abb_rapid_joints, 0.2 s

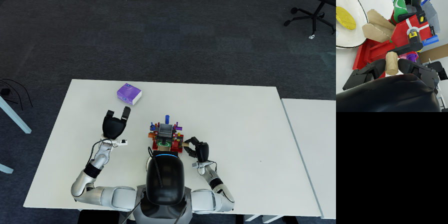R joints -15 -44 32 10 -17 -26 -53, 308 -107 92, 51 82 -25, 51 -5 86, 18, tips -14 72 128, -14 99 126, -50 43 60. L joints -17 71 5 -31 39 16 14, 330 183 312, 90 -11 -42, 29 -55 78, 68, tips 13 42 126, 14 121 134, 45 40 55. Camera -152 3 1053, 56 -1 -83, 2 -100 3
T_ROB_R: MoveAbsJ [-14.8,-43.6,32.3,10.4,-16.5,-26.3,-53.3], vmax, fine, tool0;
T_ROB_R: g_MoveTo 17.9;
T_ROB_R: Set_thumb [-13.7,72.2,127.8];
T_ROB_R: Set_index [-13.8,98.6,125.6];
T_ROB_R: Set_middle [-49.8,42.9,59.8];
T_ROB_L: MoveAbsJ [-17.4,70.9,5.3,-31.0,39.5,15.7,14.0], vmax, fine, tool0;
T_ROB_L: g_MoveTo 68.5;
T_ROB_L: Set_thumb [13.5,41.9,125.8];
T_ROB_L: Set_index [13.6,120.5,133.8];
T_ROB_L: Set_middle [45.0,39.7,54.7];

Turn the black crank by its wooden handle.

T_ROB_R: MoveAbsJ [-9.0,-46.1,31.3,1.2,-17.3,-22.6,-54.3], vmax, fine, tool0;
T_ROB_R: g_MoveTo 0.0;
T_ROB_R: Set_index [-13.9,99.0,125.7];
T_ROB_R: Set_middle [-49.7,42.9,59.6];
T_ROB_L: g_MoveTo 75.6;
T_ROB_L: Set_thumb [13.2,42.7,125.9];
T_ROB_L: Set_index [13.4,119.6,133.7];
T_ROB_L: Set_middle [45.0,39.8,54.7];
